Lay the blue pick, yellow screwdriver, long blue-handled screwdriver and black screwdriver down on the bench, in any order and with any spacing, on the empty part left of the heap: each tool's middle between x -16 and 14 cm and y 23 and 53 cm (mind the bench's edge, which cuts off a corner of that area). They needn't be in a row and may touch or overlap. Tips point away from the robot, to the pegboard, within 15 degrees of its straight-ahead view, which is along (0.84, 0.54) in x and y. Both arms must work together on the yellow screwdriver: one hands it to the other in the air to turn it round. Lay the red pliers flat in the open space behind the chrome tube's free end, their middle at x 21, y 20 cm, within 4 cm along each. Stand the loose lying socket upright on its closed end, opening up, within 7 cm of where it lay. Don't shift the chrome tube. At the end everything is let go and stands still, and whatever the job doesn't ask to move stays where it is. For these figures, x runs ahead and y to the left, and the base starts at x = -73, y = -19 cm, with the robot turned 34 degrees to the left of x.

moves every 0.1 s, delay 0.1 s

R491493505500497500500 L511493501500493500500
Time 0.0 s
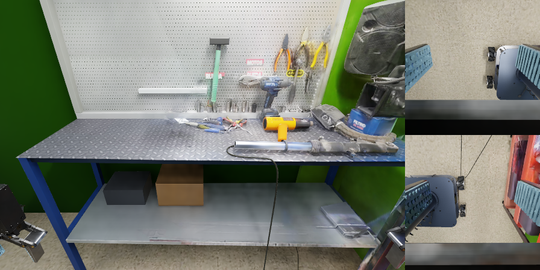C527 R605606308496600501600504498086 L391617321498600501600502497086 E500526

R481486509500493499500 L522485503500485500500
R470478514500491499500 L535477504500485499500
R463473517500491499500 L544471505500486499500
R462472518500491499500 L545470506500485500500
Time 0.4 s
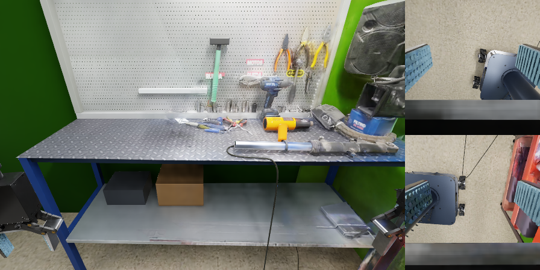C527 R594597314497600500600503509085 L405609322499600501598501522086 E500526

R461471519500491499500 L546470506500485500500
R461471518500492499500 L546470505500485500500
R461472517501492499500 L546470505500486500500
R461472517501491499500 L546470505500486500500
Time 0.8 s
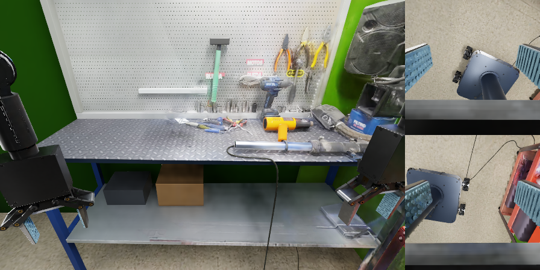C527 R578585323498600501598502520085 L425597324499600500589501546086 E500526

R462472518500491499500 L546470505500485500500
R461472518500492499500 L546471505500485500500
R461472518500492499500 L546471505500485500500
R461472517500492499500 L546470505500485500500
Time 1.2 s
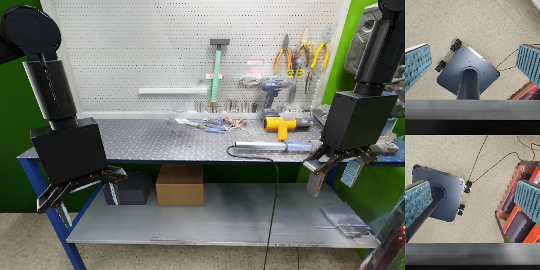C527 R562572332498600500595502532085 L445585327499600500574501567086 E500526

R461472517500492499500 L546470505500485500500
R461472518500492499500 L547471505501485500500
R461472517500492499500 L546471504500485500500
R468478513500492499500 L537476503500484499500
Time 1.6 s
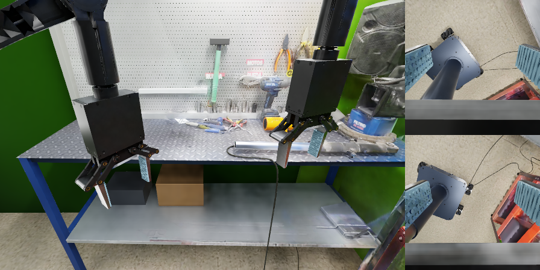C527 R547560341499600500590501544085 L465572329500600500555501583086 E500526

R475484509500492499500 L528482502500484500500
R485493503500495499500 L515491500500492500500
R494499499 L505498499
hold
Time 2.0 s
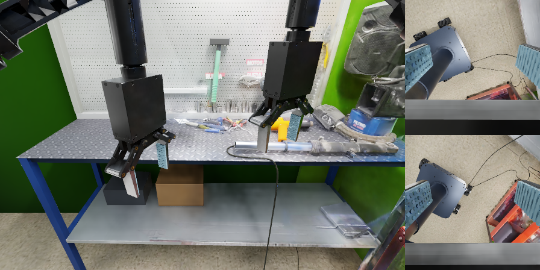C527 R540556343500600499586501551086 L472568329500600499543501590086 E500526

L499498500
L499498500
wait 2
B505500501
B510500501
B515500500
B518500500
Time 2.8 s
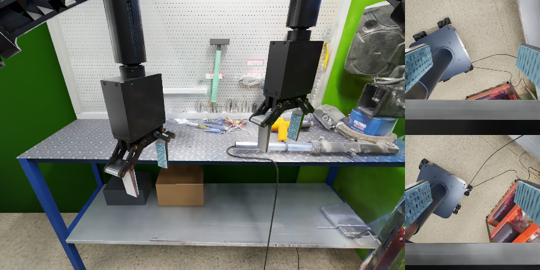C527 R540556344500600499586501551086 L472568330500600500543500590086 E500526

B519500500
B519501499
B518501499
B518501500
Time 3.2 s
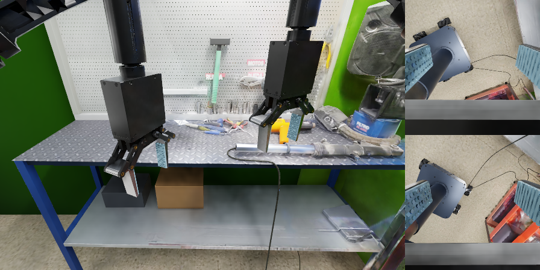C526 R541556344500600499586500551086 L472568330500600500542500591086 E500526

B518501500
B518501500
B519501499
B519501499
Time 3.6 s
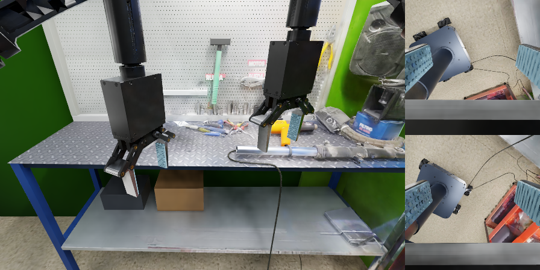C526 R541556345500600499586500551086 L473568331500600500542500591086 E500526

B519501499
B519501500
B518501500
B518501500
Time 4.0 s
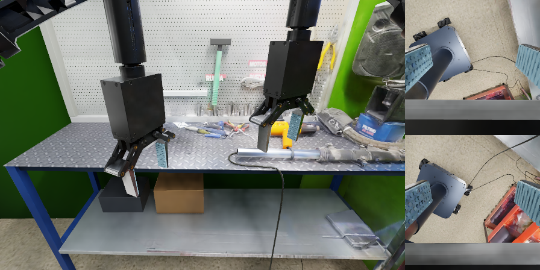C526 R543556345500600499586500551086 L475568331500600500542500591086 E500526

B518501499
B518501499
B519501499
B519501500
